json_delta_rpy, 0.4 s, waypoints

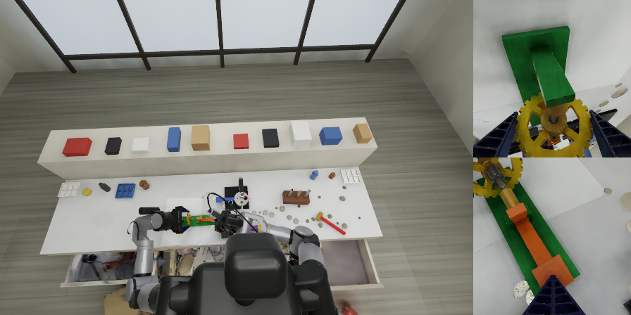R 355 132 41, 34 61 -71, 87 -49 0, 0. L 357 277 60, 25 -45 -86, 96 4 26, 76. Camera 31 19 1317, 49 -2 -87, -5 -100 0

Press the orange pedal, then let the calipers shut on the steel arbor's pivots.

{"right": {"position": {"x": 2.4, "y": 3.3, "z": 16.6}, "rotation": {"roll": 0.2, "pitch": -0.2, "yaw": -0.2}}, "left": {"position": {"x": 0.8, "y": 1.9, "z": 1.0}, "rotation": {"roll": 0.2, "pitch": -0.1, "yaw": 0.1}, "grip": 0.33}}
